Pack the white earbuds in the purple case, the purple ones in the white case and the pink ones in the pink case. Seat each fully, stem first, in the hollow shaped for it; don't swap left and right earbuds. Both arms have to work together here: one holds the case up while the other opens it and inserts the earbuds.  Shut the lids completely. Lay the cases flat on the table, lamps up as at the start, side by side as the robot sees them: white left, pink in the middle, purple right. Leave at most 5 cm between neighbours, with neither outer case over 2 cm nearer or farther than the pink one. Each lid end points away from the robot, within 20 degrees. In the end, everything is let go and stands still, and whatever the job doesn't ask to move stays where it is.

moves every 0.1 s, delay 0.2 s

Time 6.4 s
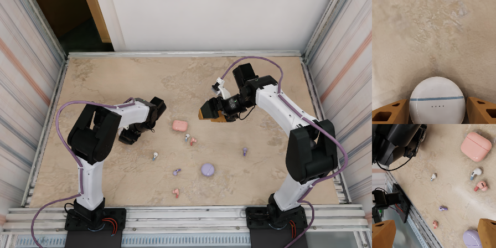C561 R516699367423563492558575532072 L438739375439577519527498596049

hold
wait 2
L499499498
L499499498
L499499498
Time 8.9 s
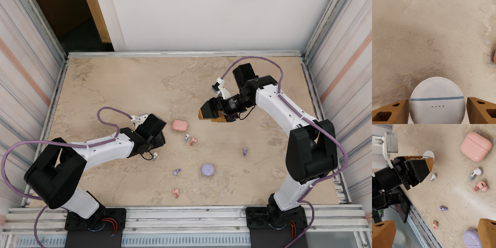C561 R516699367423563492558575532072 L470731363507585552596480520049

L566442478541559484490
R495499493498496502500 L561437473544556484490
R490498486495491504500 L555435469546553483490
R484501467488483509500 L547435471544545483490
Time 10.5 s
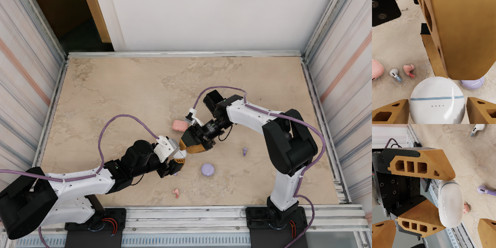C561 R499710342423544454537590524072 L496716342575547547555496416049

R500498493496500503500 L510470500510505489490
R500498492496500503500 L509471502509503490490
R500498492496500503500 L506477503507501492490
R500498494497500502500 L504485503504500494490
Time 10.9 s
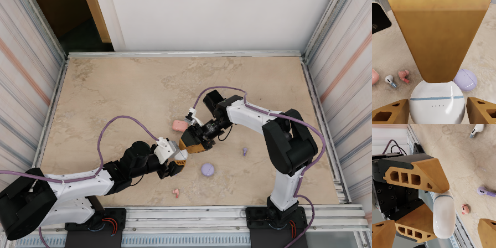C561 R498710342423543454537590523072 L497713341579542544550498413049

R499496496 L502492502502499497490
R499496498 L501496502
R500497498
R500497499
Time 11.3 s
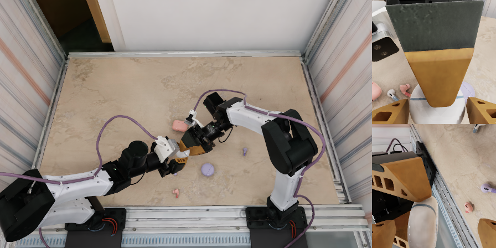C561 R498710341422541452536591519072 L498709341582535545549499413049

R500497500
R500497500
R500497500
hold
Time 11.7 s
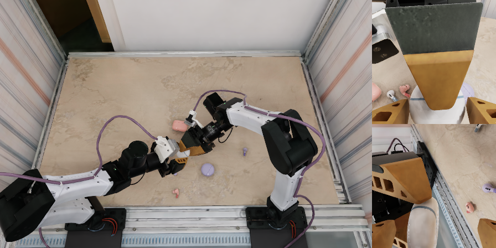C561 R498710341422540452535592519072 L499709341582535545548499413049

hold
hold
hold
R502507502500501500500
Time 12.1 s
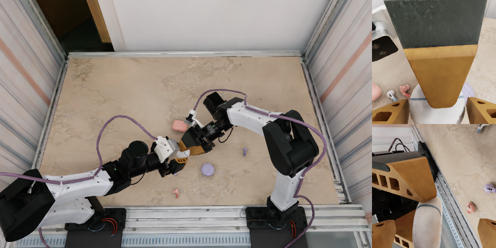C561 R498709341422540453535592520072 L499709341582535545549499413049

R503512503500503501500
R505517504500504502500
R505518507500505503500
R505515509501506504500
R505514511502506504500
R506512512502506503500
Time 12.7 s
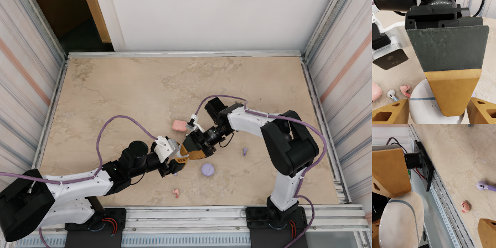C561 R499715339421539453535592518072 L498709341582535546549499413049

R508512514503506500500 L501498501
R510511514502506498500 L501497501
R511511514502505496500 L501497501
R513510514502505496500 L501497501
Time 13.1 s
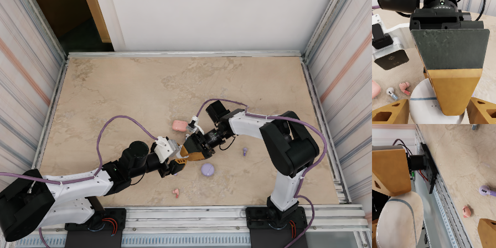C561 R499715338418534454529594518072 L498710341581536545549499413049

R513510514502505495500 L501497500
R514509515502505495500 L501497500
R515509515502505495500 L501497500
R517508516502505495500 L501497500
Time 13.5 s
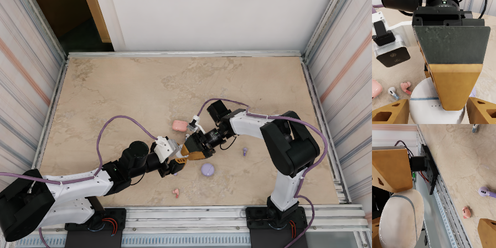C561 R499715339417533455528594518072 L498710341581536546550499413049

R517508516502505494500 L501497500
R516507515503504494500 L501496500
R516507515503504493500 L502496500
R516507515503504493500 L502496500
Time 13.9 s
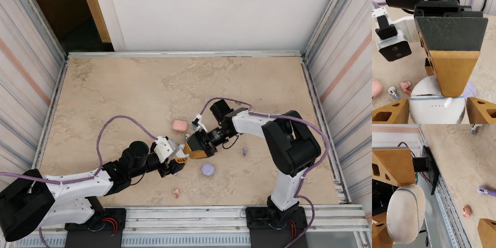C561 R501714340416532456527595517072 L498710341581537546550499413049

R515506514503503493500 L502496500
R516502514504503494500 L502496500
R518498515503502495500 L501497500
R520495515503502496500
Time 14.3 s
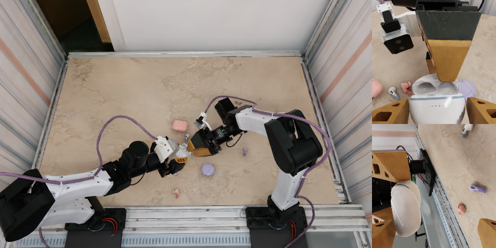C561 R505715343415534459530594517072 L498709341581536546550499413049

R520493514503502496500
R515497508501501496500
R511500504500500496500
R507501503500500497500
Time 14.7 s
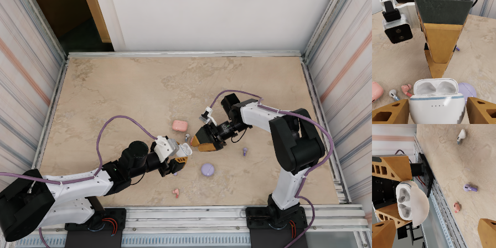C561 R509713347415536462531593519072 L498709342581535547550499413049

R506502504501500497500
R505502506
R505502506501501497500
R504502505
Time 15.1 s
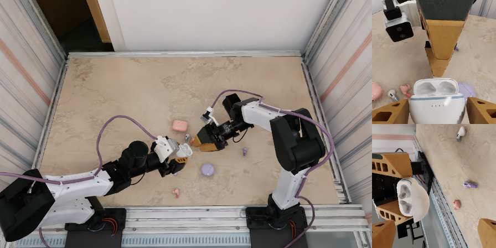C561 R510712346415537462532593519072 L498709341582535546549499413049

R503503503
R502503501
R501502501
hold
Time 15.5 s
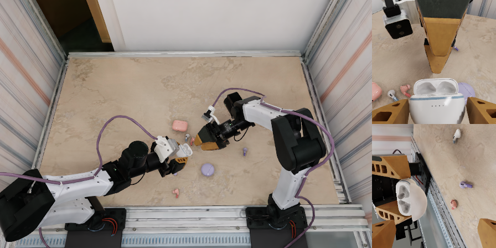C561 R511712348416539463534592520072 L499709341582535546549499413049

hold
hold
hold
hold
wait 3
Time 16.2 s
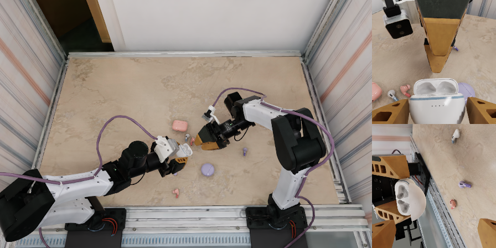C561 R511712348416539463534592520072 L499709341582535546549499413049

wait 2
R505499506503502494495
R510498512506503488495
R526509515504507475488
R540519514502510465490
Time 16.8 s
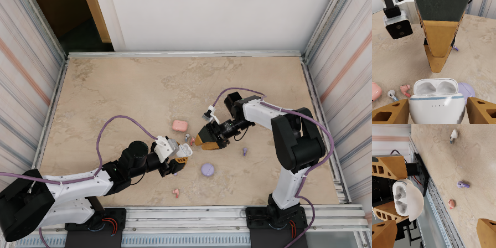C561 R512713349417542463536591520069 L498709341582535546549499413049

R557525511500514455484 L513490512506497498490
R568526509499516450488 L527480523513493497490
R576519508500517448484 L547479537522484496490
R581514507501518447490 L559480545530476495490
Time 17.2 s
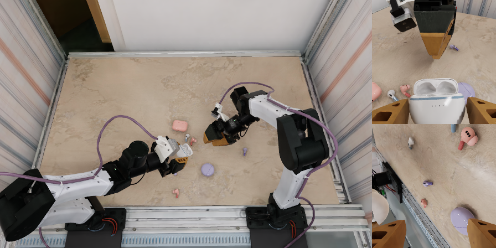C561 R523720354431567471565574517050 L500709342582535546549499413049

R575507504501516453489 L556489540532470493490
R569501502502515458493 L544491534531466489490
R557497500502512466493 L524489524526468487490
R547493499503510472500 L510488517521472487490
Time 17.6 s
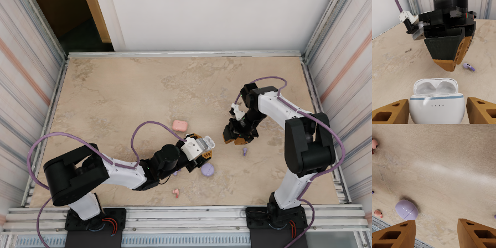C561 R543726357464591479593537505033 L521712350574526563560519422049

R533498493500507480500 L493489512514479490490
R522503488497504486500 L485496509508485495490
R515502489497503491500 L484500506504490497490
R511502489497503493500 L488505504502493500490
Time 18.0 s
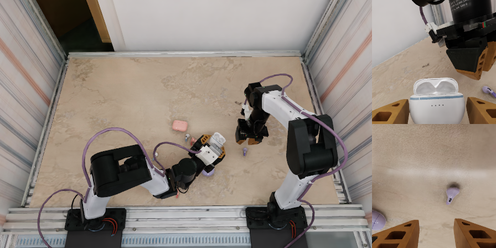C561 R554727358485597481599515498029 L527712353561508579575527440049

R509501490498503494500 L490509502502495501490
R508501490498502495500 L491511501501496502490
R508501490498502495500 L492511500501497502490
R508501490498502495500 L492513500501497503490
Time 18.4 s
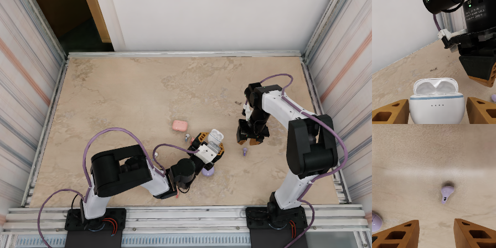C561 R555727357487597481599513497029 L526709354557504582579525444049

R507501491498502496500 L493513499500498503490
R504499494499501497500 L495511499500498503490
R502497497 L498505499
R501497499
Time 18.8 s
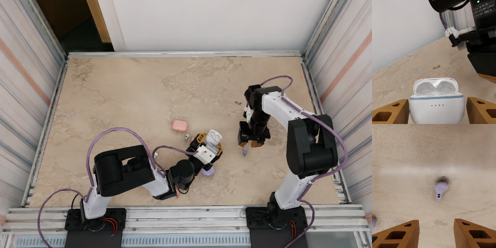C561 R557728355490597478599509496029 L524711354555504583580527446049

R500498500
hold
hold
hold
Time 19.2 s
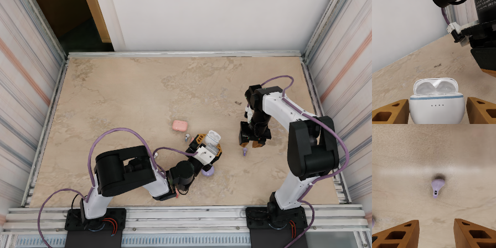C561 R558727355491597479600508495029 L524712354554504584580527447049

R499510504499504500500
R499519509498508500500
R499527510496508500500
R499534512495508500500
R499532511496505500500
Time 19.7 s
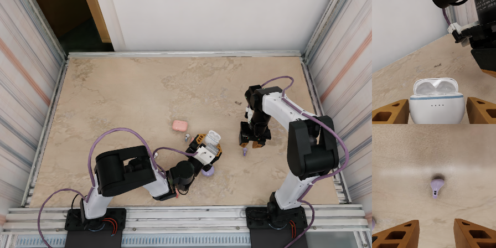C561 R558728355491597478599507492029 L524712354554504584580527447049

R498528510498503500500
R498522509
R498519508499501501500
R498516507
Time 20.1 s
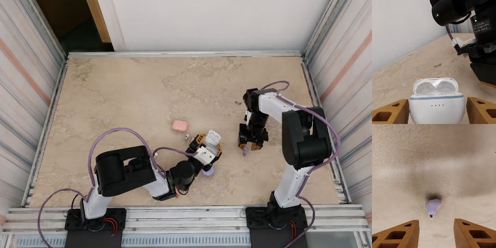C561 R558736356492596473599505488029 L524712354554504584580527447049

R498513506
R498510507
R498509507
R498509507
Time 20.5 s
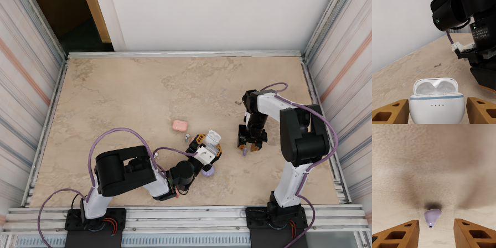C561 R558738356492596472599504487029 L524712354554504584580527447049

R498509507
R498508506
R498504505
R498501504
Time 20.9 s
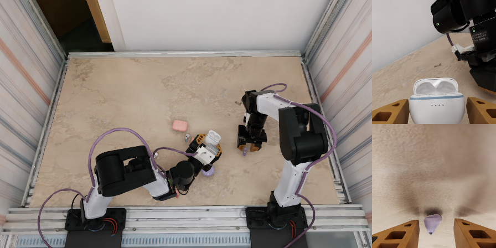C561 R558739356492596471599504487029 L524712354554504584580527447049

R498499503
R499499502
R499499502
R499499502
R499499502
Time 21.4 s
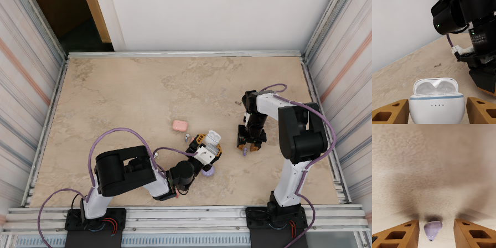C561 R558740357491596472599505487029 L524712354554504584580527447049

hold
hold
hold
hold
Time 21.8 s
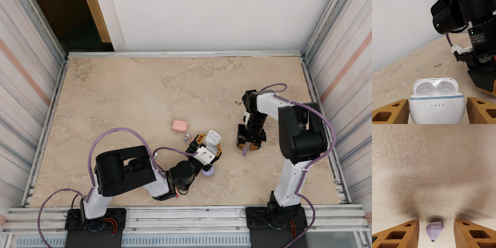C561 R558740358491596472599506486029 L524712354554504584580527447049

R500500499500500500495
R500500499500500500495
R500500499500500500491
R500500499500500500491
R500500499500500500491
R500500499500500500492
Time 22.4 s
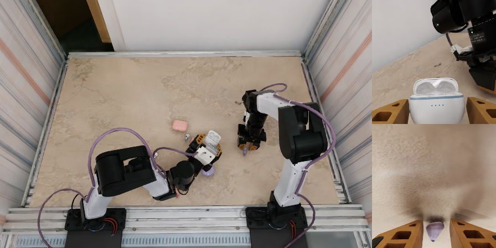C561 R558740358491596473599506486019 L524712354554504584580528447049

R500500499500500500493
R500500499500500500495
R500500499500500500495
R500500499500500500506
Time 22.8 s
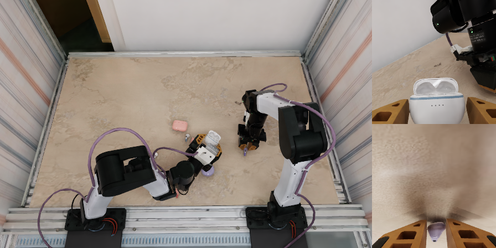C561 R558740358491596473599506486015 L524712354554504584580528447049

hold
hold
hold
R500486501504500501500
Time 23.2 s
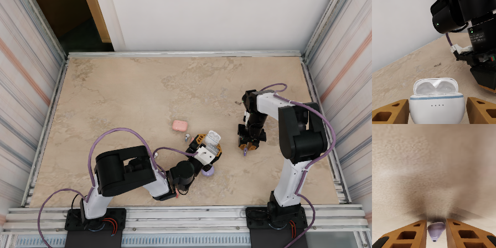C561 R558740358491596473599506486015 L524712354554504584580528447049

R500473502508501501500
R496451508513505500500
R494434511516509499500
R487424509515522492500 L512494502501498495490
R481419508513533487500 L525488504502496491490
R477418499512541485500 L535487504503492486490
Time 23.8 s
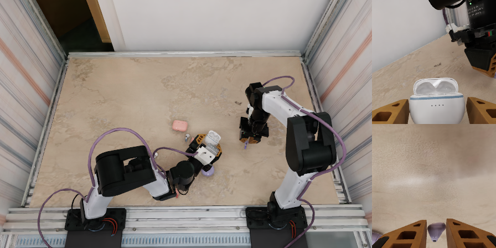C561 R556727362488598487598510481015 L524712354554504584580528447049

R482419491512547486500 L535486503503489483490
R490430482510550486500 L524489502501489484490
R494440478509551486500 L514490503501489485490
R501480477499538483500 L500492504500491489490
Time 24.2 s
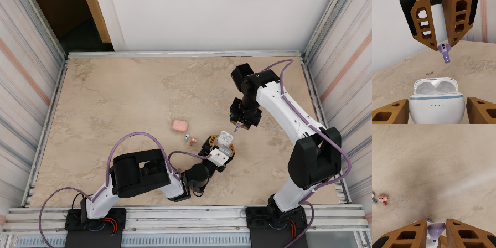C561 R545703365495600506587507451015 L536713354551499586584523450049

R507516478491525481500 L493496504500494493490
R512533485489515483500 L491496503499496494490
R510533491492508487500 L493496502500497494490
R508517495497504491500 L493496502500497495490
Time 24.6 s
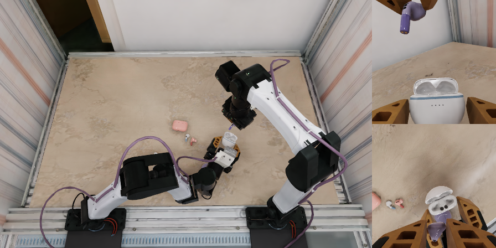C561 R541696360507600505566499425015 L539713354546496589587520456049

R505505500502502494500 L494497502500498495490
R503502502503500495500 L495498501499498496490
R503502502503499495500 L495498501499498496490
R504502501502499495500 L495499501500499497490
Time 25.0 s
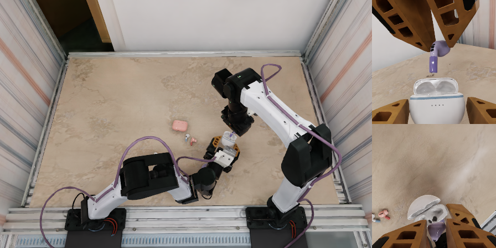C561 R543702358512599498561490422015 L538713354545495589588518457049

R504502501502499495500 L497499501
R503501501502499496500 L498499500
R502501501501499497500
R502500501
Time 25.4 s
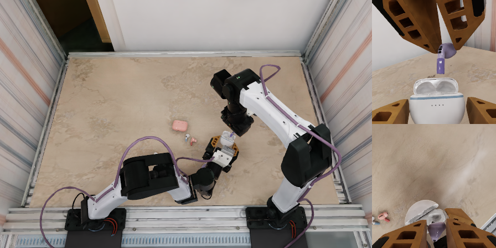C561 R543702358515599499561490422015 L537712354544494590589516458049

hold
hold
hold
hold
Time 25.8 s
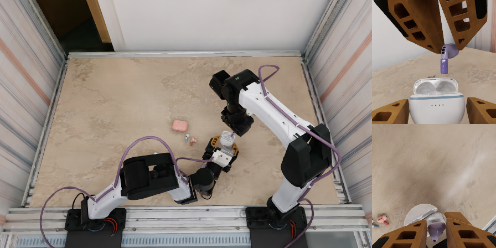C561 R543702358517599500562490422015 L537712354544494590589515458049

R499506501
R499511501499498500500
R499515501
R499515501499497501500
R497512501500497501500
R496509500500497501500
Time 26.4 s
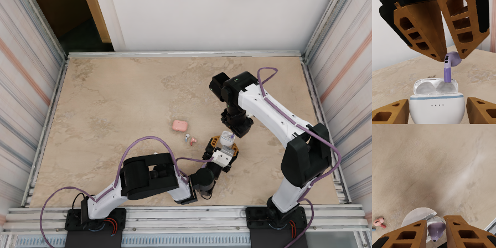C561 R544705358518598499562488422015 L537712354544494590589515458049

R496506501
R496503501
R497502501
R498501500
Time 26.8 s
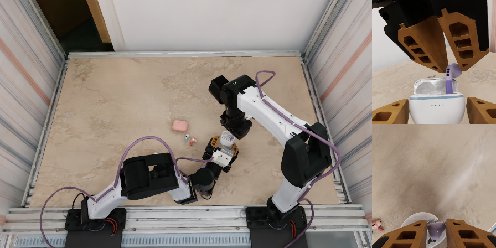C561 R543708358517598499562488423015 L537712354544494590589515458049

R498501500
R498501499
R498501499
hold
hold
